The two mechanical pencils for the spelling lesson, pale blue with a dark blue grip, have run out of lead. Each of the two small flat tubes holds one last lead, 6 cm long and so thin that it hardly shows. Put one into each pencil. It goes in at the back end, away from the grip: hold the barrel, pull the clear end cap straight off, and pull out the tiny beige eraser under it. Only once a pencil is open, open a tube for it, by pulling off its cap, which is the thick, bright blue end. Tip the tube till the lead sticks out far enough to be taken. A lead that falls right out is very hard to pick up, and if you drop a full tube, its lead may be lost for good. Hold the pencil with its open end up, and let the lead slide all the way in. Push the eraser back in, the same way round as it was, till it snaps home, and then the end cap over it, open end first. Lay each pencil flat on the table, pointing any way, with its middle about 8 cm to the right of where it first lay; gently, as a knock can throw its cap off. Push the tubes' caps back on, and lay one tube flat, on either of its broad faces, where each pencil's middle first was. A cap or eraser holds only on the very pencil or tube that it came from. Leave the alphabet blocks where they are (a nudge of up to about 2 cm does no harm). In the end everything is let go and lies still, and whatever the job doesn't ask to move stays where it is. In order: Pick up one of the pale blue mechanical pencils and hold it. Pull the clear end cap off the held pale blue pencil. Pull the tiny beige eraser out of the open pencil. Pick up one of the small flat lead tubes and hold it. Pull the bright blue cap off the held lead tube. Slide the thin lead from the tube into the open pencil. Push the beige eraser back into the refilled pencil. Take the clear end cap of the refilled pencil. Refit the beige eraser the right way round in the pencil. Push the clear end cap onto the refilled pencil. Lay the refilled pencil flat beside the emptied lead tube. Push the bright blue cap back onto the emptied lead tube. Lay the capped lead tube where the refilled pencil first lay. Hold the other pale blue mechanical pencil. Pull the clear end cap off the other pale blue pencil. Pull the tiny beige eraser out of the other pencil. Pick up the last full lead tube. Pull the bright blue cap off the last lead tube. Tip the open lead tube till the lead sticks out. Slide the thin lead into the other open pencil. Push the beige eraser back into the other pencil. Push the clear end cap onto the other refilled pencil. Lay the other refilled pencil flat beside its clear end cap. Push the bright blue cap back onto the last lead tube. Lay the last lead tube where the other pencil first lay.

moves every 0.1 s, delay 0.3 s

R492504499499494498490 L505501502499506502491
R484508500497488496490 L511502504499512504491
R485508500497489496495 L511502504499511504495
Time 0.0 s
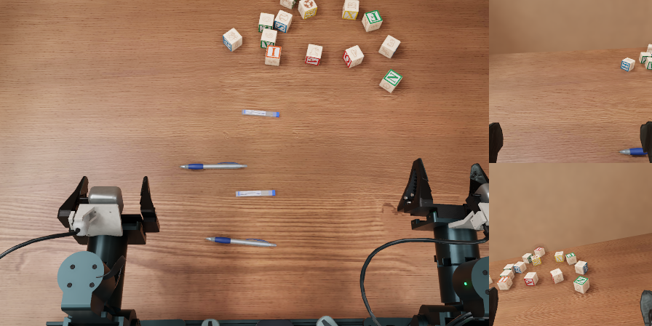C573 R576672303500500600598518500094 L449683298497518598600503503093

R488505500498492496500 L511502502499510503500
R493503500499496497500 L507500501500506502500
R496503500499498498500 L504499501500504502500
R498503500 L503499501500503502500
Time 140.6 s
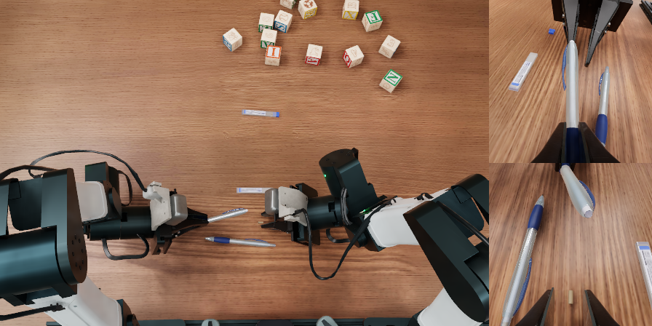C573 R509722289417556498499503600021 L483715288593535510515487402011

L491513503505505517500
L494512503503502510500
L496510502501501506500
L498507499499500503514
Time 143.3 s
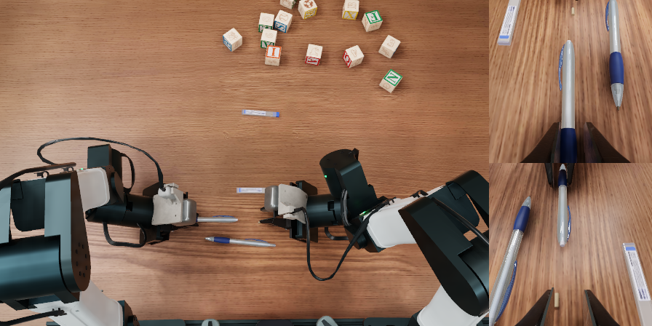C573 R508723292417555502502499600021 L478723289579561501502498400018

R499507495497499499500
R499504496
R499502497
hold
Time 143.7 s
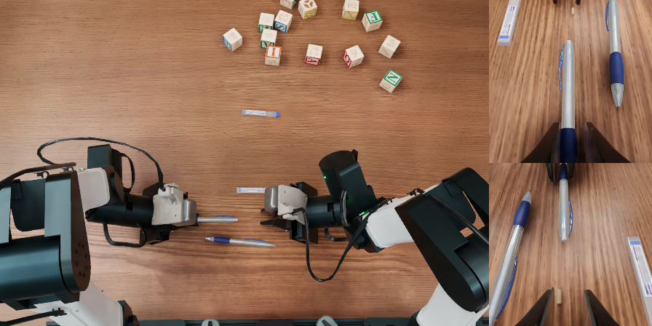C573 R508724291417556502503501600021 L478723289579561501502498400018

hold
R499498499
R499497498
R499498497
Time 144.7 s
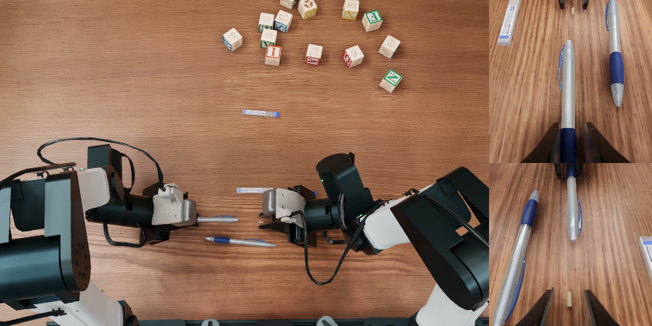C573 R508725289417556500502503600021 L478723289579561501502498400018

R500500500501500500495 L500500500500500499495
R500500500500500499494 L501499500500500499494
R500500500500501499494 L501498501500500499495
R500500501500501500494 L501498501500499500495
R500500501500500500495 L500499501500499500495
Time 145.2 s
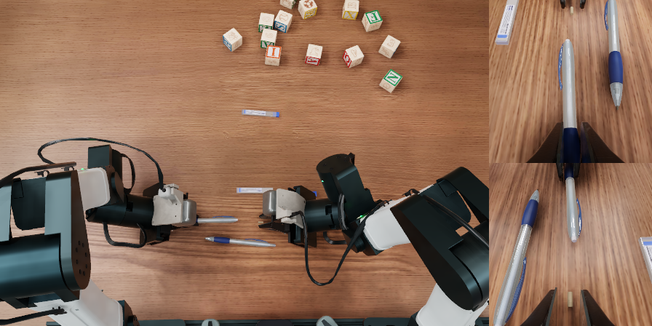C573 R508725289417556500502503600016 L478724289579561500502498400013

R501500500500500500495 L500499501500499500495
R501500500500500500495 L500498501500499500495
L500499501500500500507
hold
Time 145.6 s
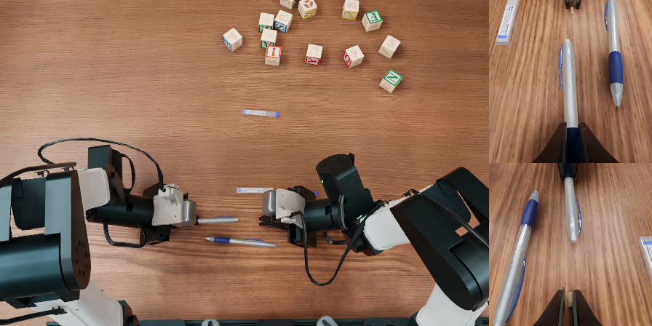C573 R508725289417556500502503600006 L478724289580561500502498400010

hold
hold
hold
hold
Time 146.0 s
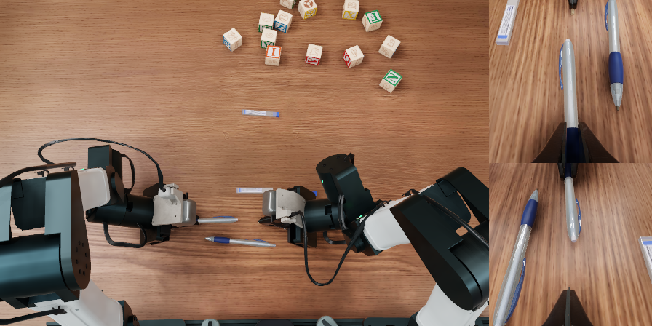C573 R508725289417556500502503600001 L478724289580561501502498400010

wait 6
L500499502
hold
hold
hold
hold
R499497500
R499495500
R493493502
R488492504
R488492505
R485492508
R484492510503500501500
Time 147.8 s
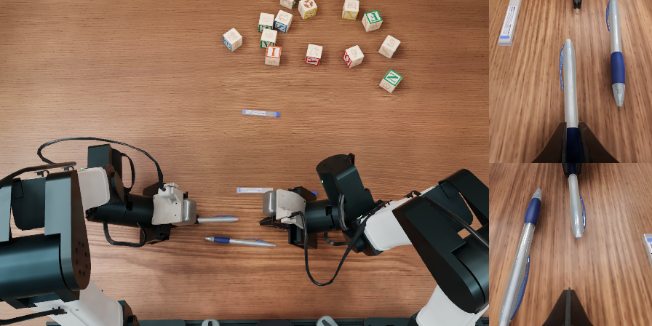C573 R508725289418557499502504600001 L478724290580561501502499400010

R483492512503500501500
R485493512
R485495511
R485498509
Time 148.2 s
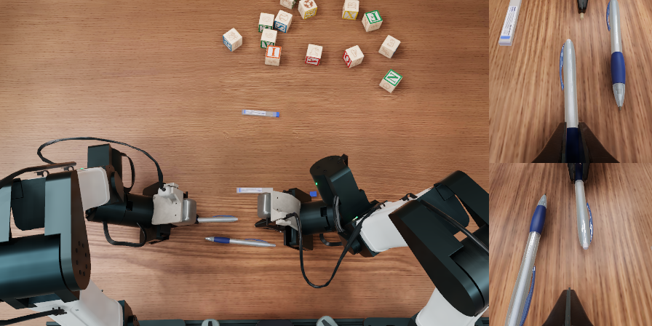C573 R506725288418557498501505600001 L478723290579561501502499400010

R487498509
R488498510502501501500
R489497510
R489497510
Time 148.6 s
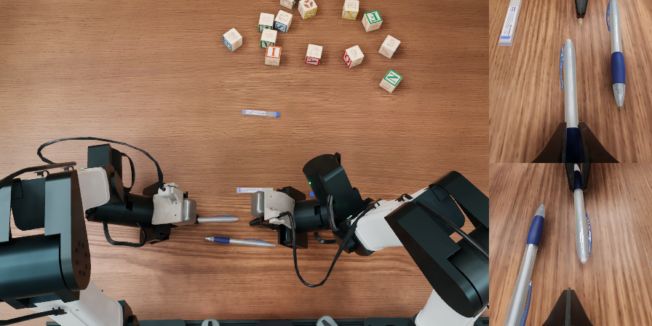C573 R503724288418557497500504600001 L478723290579561501502499400010

R490497510
R491496510
R491496510
R491496510
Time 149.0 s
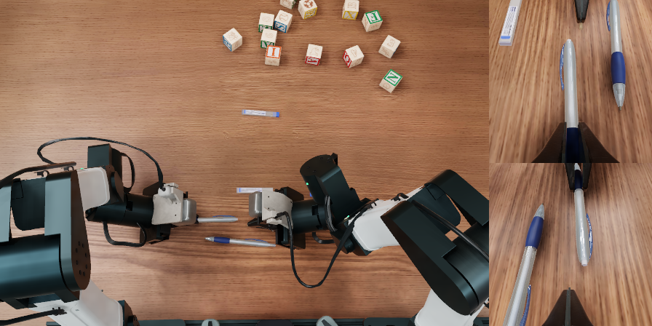C573 R502725288418558497500505600001 L478723290579561501502499400010

R493497507
R497499504
R499500502
hold
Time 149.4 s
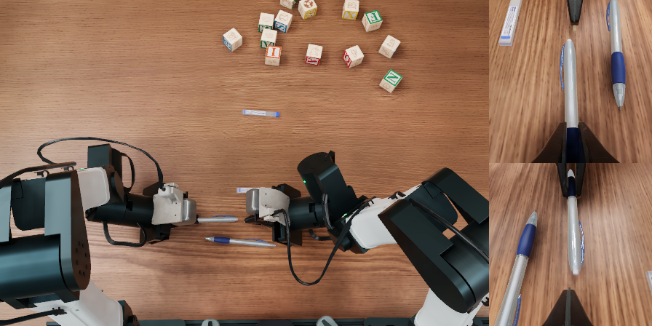C573 R501724290418557499500503600001 L478723290579561501502499400010

hold
hold
R499500501
R498500501
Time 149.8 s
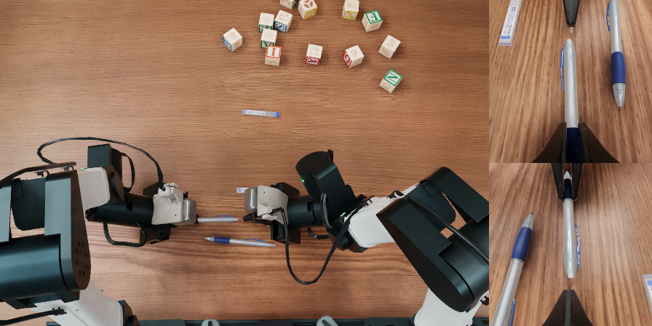C573 R500724290418557499501503600001 L478723290579561501502499400010

R496500501
R496500500
R496500500
R497500500
R498500500
hold
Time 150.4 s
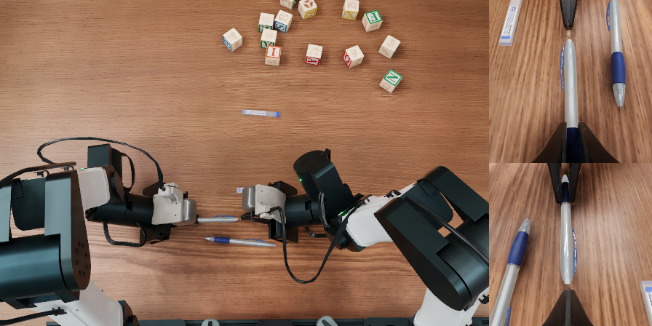C573 R499724291417557499501502600001 L478723290579561501502499400010

hold
hold
R499501499
R499501499
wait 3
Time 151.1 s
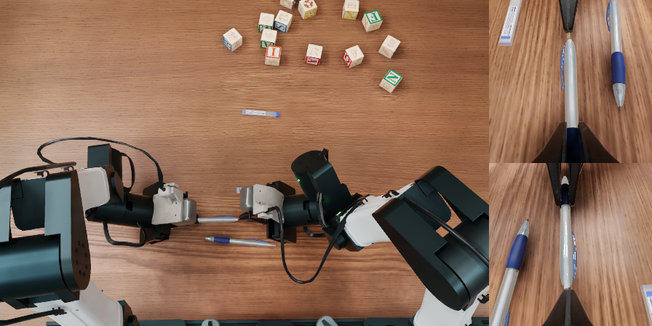C573 R498724291418557499501502600001 L478723290579561501502499400010

hold
R499500499
R498500500
R497501499
R496500500
R495500500
R495500500
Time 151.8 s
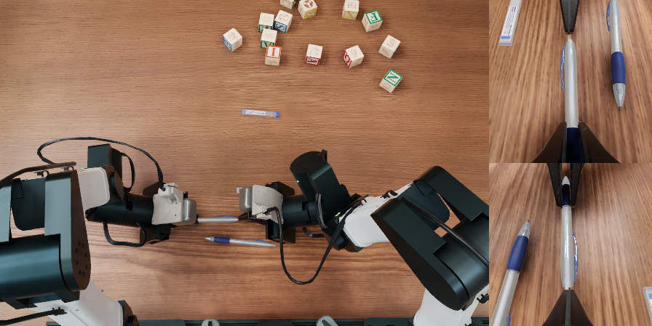C573 R498724291418557499501502600001 L478723290579561501502499400010

R497500500
hold
hold
hold
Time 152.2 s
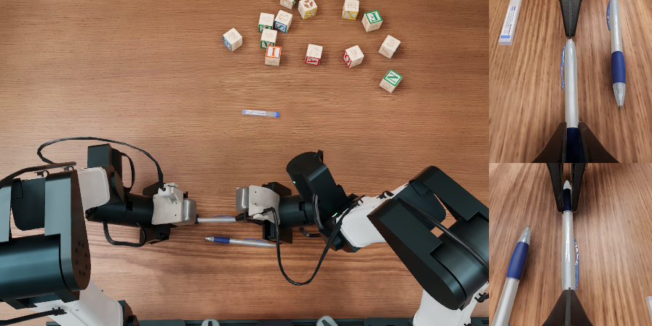C573 R497724290417556499500502600001 L478724290579561501502499400010

R500501500500500500521
R500501500500500500521
R500501500500500500512
hold
hold
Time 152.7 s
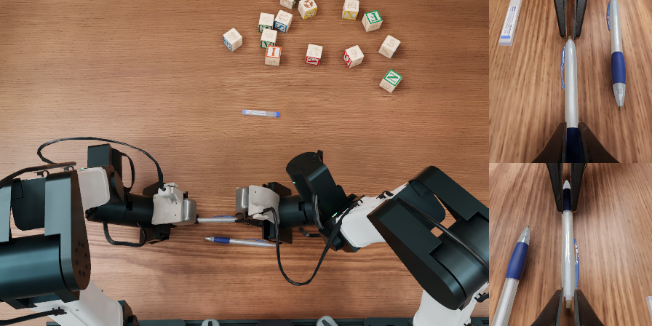C573 R497724291417556499501502600015 L478723290580561501502499400010

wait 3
R501499500
R501498499499499500500
R508495498
R514492498
R527490498501497501500
R538490497502497502500
R534491495503496502500
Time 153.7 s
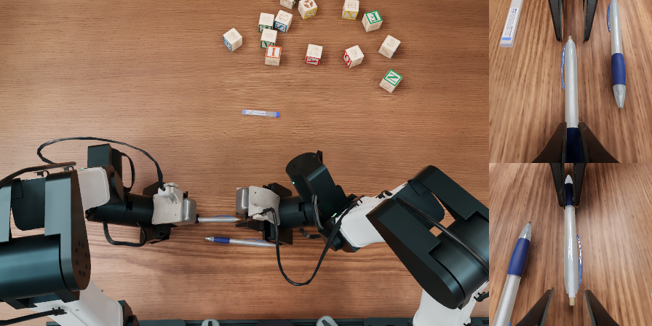C573 R497725290418557499501504600021 L478723290580560501502499400010

R529492493503495503500
R526493493504495503500
R526494493503496503500
R521494493503496503500
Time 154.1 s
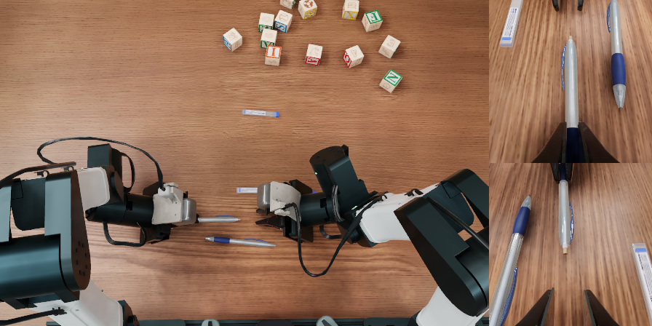C573 R507724291419559498502506600021 L478723290580560501502499400010

R517494493503496503500
R514495493503496503500
R512495493503497503500
R512495494502498503500
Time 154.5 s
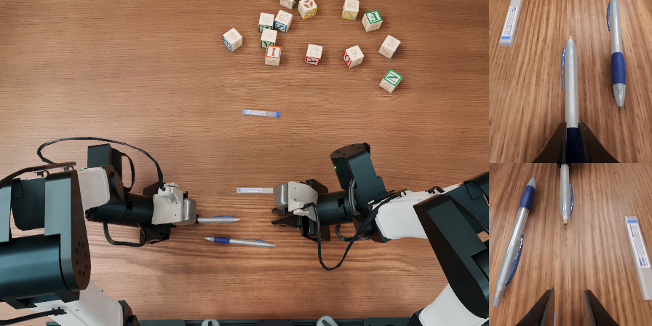C573 R514724291419558498501505600021 L478723290580561501502499400010

R512495494501498503500
R512495495501499502500
R510494496502499502500
R507494496502499503500
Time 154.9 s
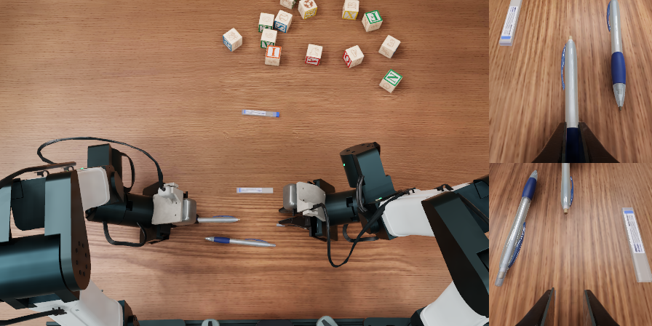C573 R517724291418558498500504600021 L478723290580561501502499400010

R505494495502498503500
R504495494501498502500
R503495493
R503495495
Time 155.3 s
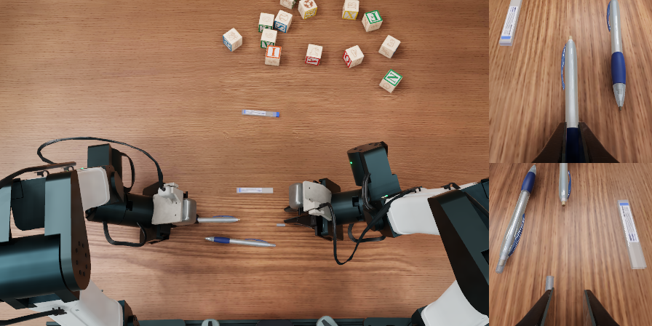C573 R520723292418558498501504600021 L478723290580561501502499400010

R503495495
R502496495
R501498495
R501499497
